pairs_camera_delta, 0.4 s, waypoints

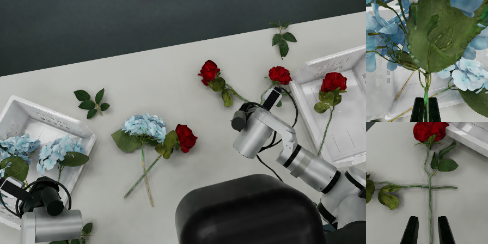R 233 -22 1101, 20 -21 96, 83 56 -5, 23. L -408 197 965, -49 -14 86, 52 -84 16, 4. Camera 1158, 0 -28 -96

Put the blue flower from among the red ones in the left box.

R: position x=+0 y=+0 z=+1 rotation rx=+0.0 ry=+0.1 rz=+0.0 grip=+1 | L: position x=-58 y=+25 z=+66 rotation rx=-4.4 ry=-4.0 rz=-2.6 grip=-4
